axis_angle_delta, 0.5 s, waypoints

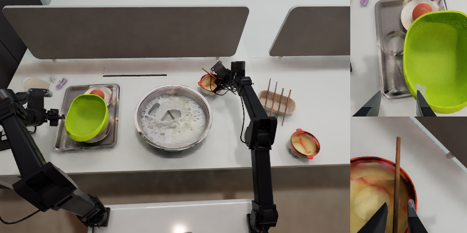R 674 -189 88, 69 33 -65, 65 -67 35, 26. L 316 499 227, 57 0 -82, 1 -100 0, 43. Camera -97 24 915, 54 1 -84, 4 -100 2

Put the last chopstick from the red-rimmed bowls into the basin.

right position: 0.3 -0.1 -1.3; rotation: 0.80 0.59 -0.09 0.4
left position: 0.0 0.0 0.0; rotation: -0.35 0.93 -0.04 0.1; gripper: 4.4
